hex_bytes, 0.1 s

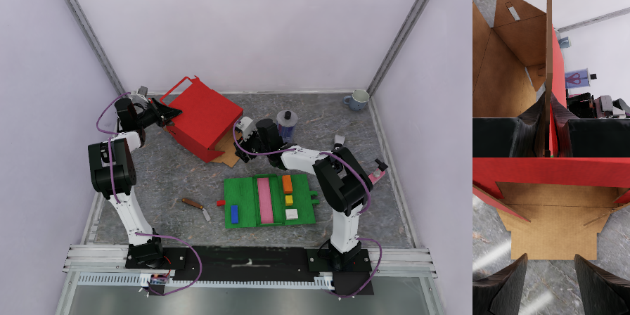R -15 891 552, -70 50 51, 59 1 81, 55. L -252 804 668, 74 12 67, 34 -92 -20, 2. Camera 970, -3 87 50, 100 4 0

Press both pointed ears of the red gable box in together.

8008008008008008005D881A7D17FE7EA7FC7AFFFF
